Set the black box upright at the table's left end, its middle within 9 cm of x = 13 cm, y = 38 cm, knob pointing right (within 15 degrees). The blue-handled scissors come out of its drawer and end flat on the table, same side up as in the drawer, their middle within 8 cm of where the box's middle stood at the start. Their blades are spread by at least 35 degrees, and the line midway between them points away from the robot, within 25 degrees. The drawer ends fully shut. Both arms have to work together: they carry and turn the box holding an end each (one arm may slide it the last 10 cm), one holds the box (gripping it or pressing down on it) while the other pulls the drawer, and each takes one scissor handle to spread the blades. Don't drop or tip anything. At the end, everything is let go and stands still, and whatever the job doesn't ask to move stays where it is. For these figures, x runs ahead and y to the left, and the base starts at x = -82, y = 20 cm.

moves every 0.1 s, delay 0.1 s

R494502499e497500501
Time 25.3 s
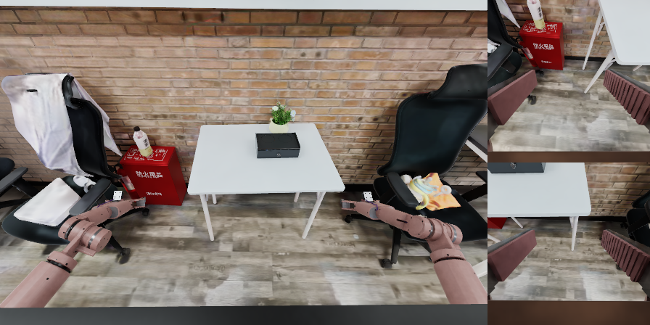C544 R614684385498568574600501502081e619628258 L388682384497566575600499505082e389628256 E500543

R481512495496500502500e490501503 L503500501
R461520492493498504500e481501507 L503500501
R442522490492497504500e472501509 L502500500
R426521486490496504500e465500512 L502500500
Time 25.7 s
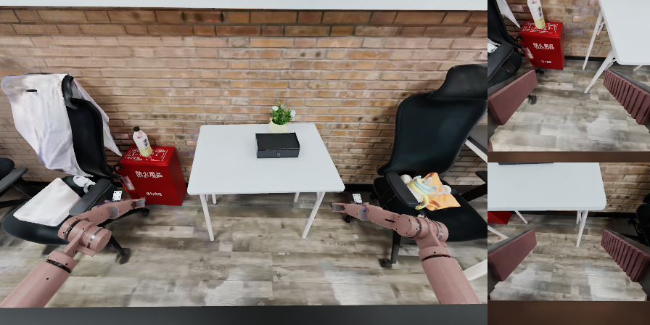C544 R597690383493573568600504506081e611628261 L388682384497566575600499505082e389628256 E500543

R414515485490494503500e459497514 L502500500
R407506484491493502500e456494515 L502499500
R405497482492493501500e455491514
R409487483495492500500e456488513
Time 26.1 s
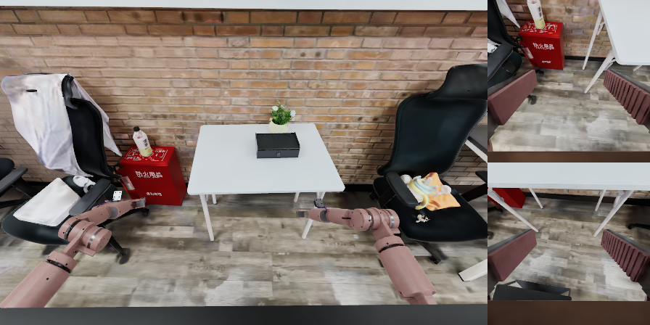C544 R558693375485581556599507516081e594626267 L389682384497566575600499505082e389628256 E500543

R416478485497492498500e458485511
R427472487499494497500e461484510
R438469489501495497500e466484507
R452471491502496497500e473486505
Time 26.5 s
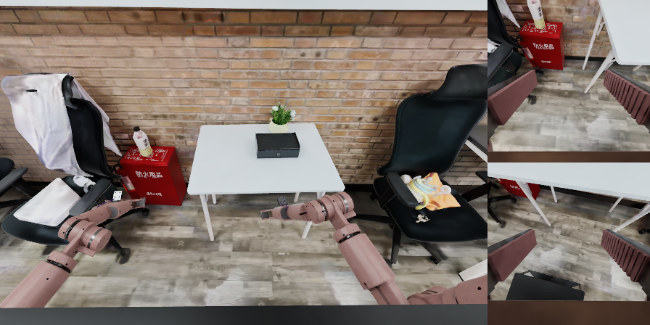C544 R529683370484582554597503525081e579621271 L389682384497566575600499505082e389628256 E500543

R466477494502497498500e480489503
R480487496e488493501
R494497497e496498499
R499502497
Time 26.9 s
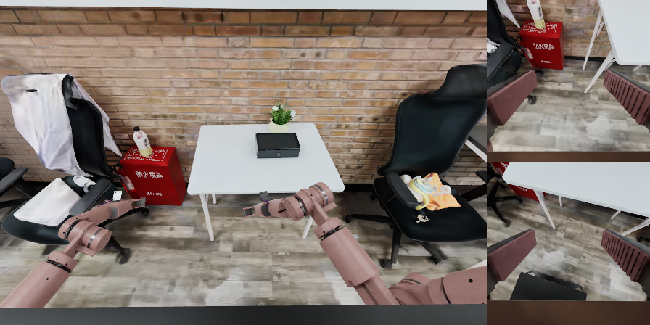C544 R516674369483581556596499529081e572616272 L389682384497566575600499505082e389628256 E500543

R501504498
R501503498
R501503497
R500503498
R500502499
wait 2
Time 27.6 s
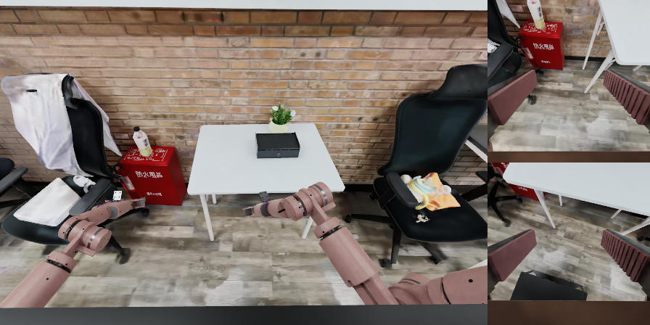C544 R516674368483581556596500529081e571616272 L389682384497566575600499505082e389628257 E500543

hold
L508503502499500498500e501500504
L531509506495501492500e503500516
L560514510491502486500e507498531
L584514510487502483500e511495544
L599512504482503482500e514490554
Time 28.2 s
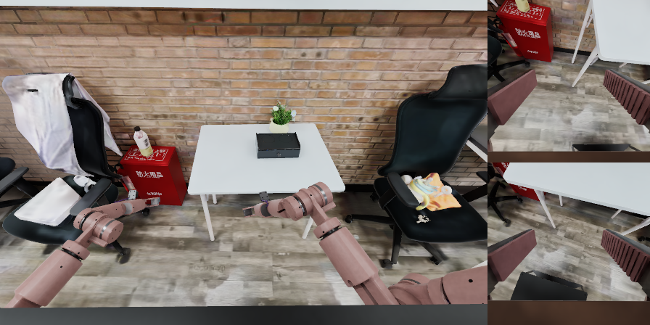C544 R516674368483582556596500529081e571616272 L413689386512575565598480505082e392626269 E500543

L603505495478505485500e517483561
L595498484476505490500e519475564
L578489477476504496500e521467563
L554484473476502503500e522460560
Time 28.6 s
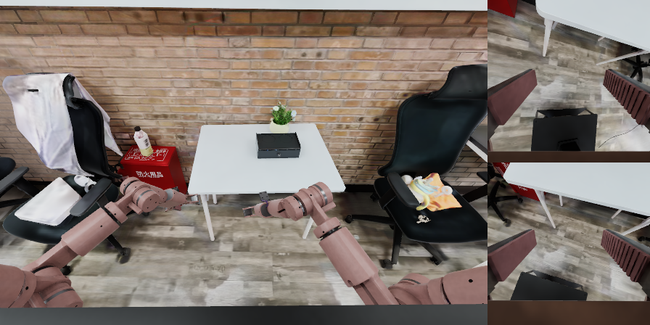C544 R516674368483582556596500529081e571616272 L454690378529590532594466511082e399616294 E500543

L529478473478499508500e522455554
L507473477482497512500e519454545
L493471483486496515500e517455537
L486471489490495514500e515460528
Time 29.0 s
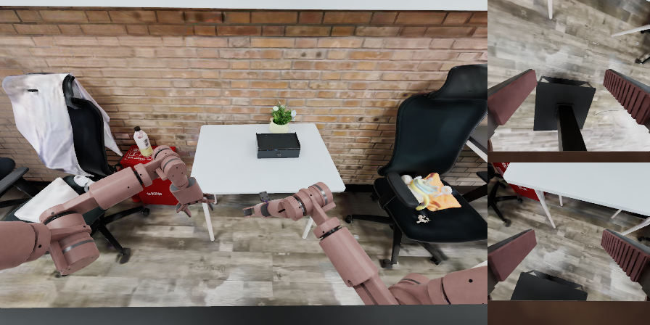C544 R516674368483582556596500529081e571616272 L460682367515599505596484522082e407601312 E500543

L485475494494495511500e510470518
L490484498497497506500e506482510
L497494500e502493504
L499499500
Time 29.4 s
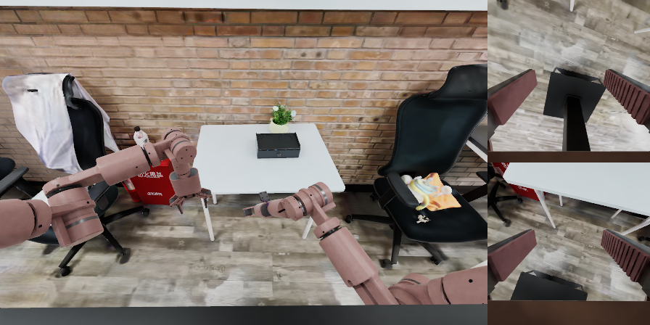C544 R516674368483582556596500529081e571616272 L456674364502600497596499528082e410589320 E500543

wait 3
B505499498
B510499497
B515498497
B518497496
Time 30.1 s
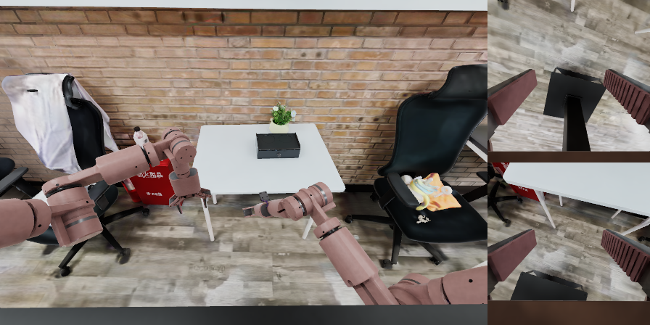C544 R516674368483582556596500529081e571616273 L455674364501600497596499528082e410589320 E500543

B519497496
B519497496
B519497496
B519497495
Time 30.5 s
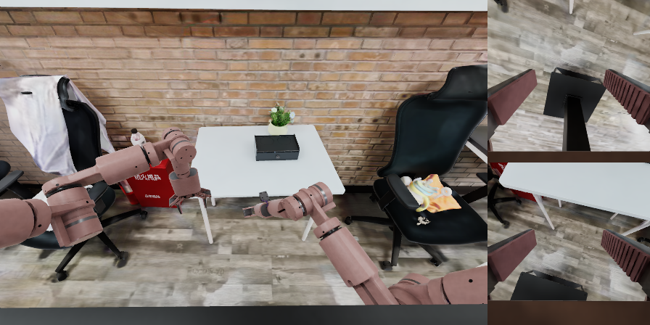C544 R516674368483582556596500529081e571616272 L455674364501600497596499528082e410589320 E500543

B519496495
B519496496
B519496496
B520496496
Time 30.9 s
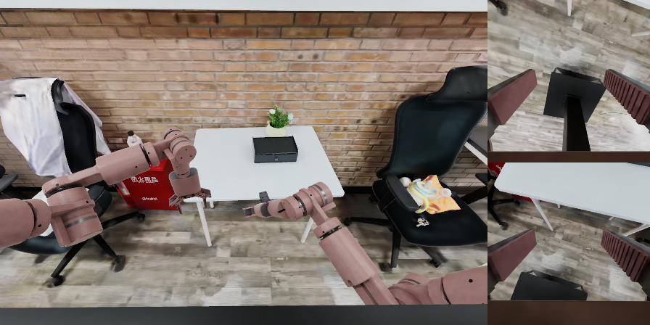C544 R516674368483582556596500529081e571616272 L455674364501600497596499528082e410589320 E500543

B520497495
B520497495
B519497496
B519497496
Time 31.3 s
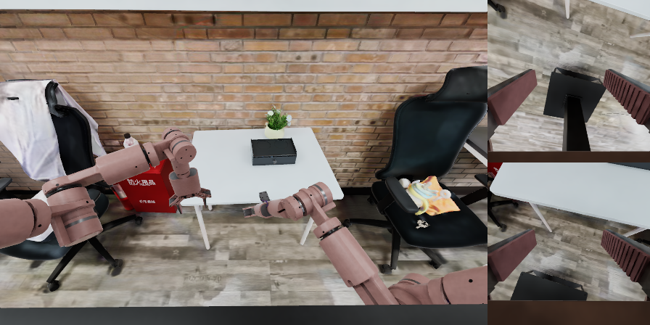C544 R516674368483582556596500529081e571616272 L455674364501600497596499528082e410589320 E500543

B519496496
B519496496
B519496495
B519497495
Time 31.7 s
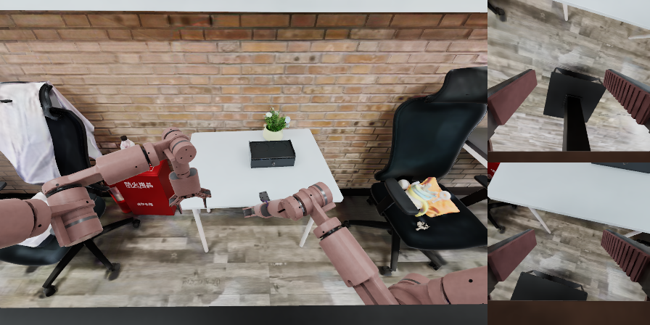C544 R516674368483582556596500529081e571616272 L455674364501600497596499528082e410589320 E500543

B519497495
B519497496
B520496496
B520496496
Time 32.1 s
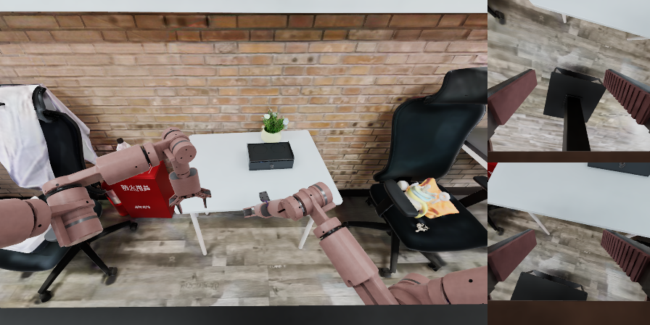C544 R516674368483582556596500529081e571616272 L455674364501600497596499528082e410589320 E500543

B520496496
B519497495
B519497495
B519497495
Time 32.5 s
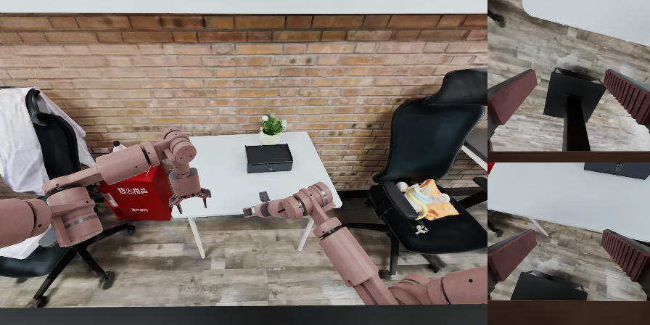C544 R516674368483582556596500529081e571616272 L455674364501600497596499528082e410589320 E500543

B519496496
B519496496
B519496496
B519497496
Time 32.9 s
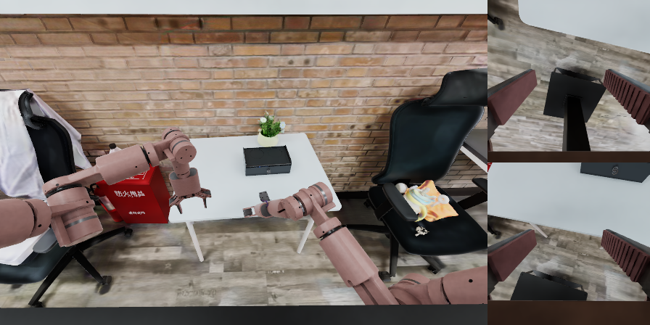C544 R516674368483582556596500529081e571616272 L455674364501600497596499528082e410589320 E500543

B520497495
B520497495
B520497496
B519496496
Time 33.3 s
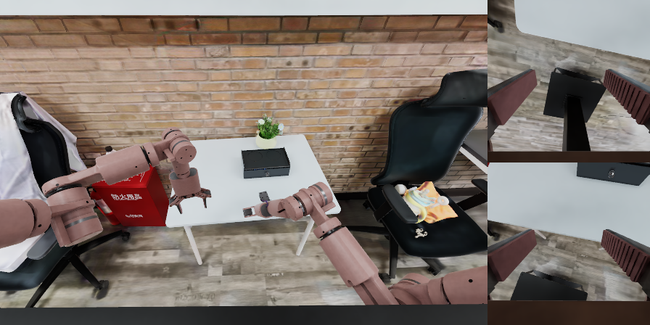C544 R516674368483582556596500529081e571616272 L455674364501600497596499528082e410589320 E500543

B519496496
B519496496
B519497495
B519497495
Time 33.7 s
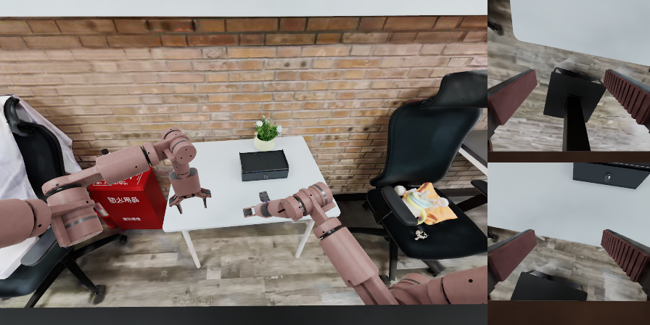C544 R516674368483582556596500529081e571616272 L455674364501600497596499528082e410589320 E500543

B519497495
B520497496
B520497496
B520496496
